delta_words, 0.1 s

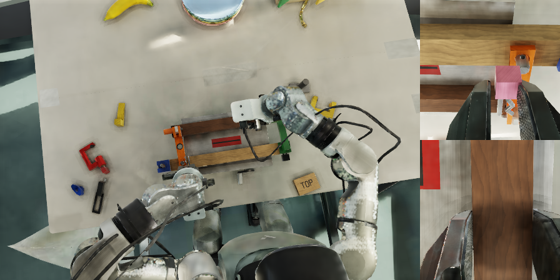R 99 751 173, -42 91 -6, -15 0 99, 30. L -50 686 33, -5 94 33, -99 0 -16, 13. Camera 833, 0 99 16, 100 0 0

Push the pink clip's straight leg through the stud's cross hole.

R right 0 tipaway 0 close 30 L left 5 up 3 near 1 tipaway 1 tipleft 1 close 13
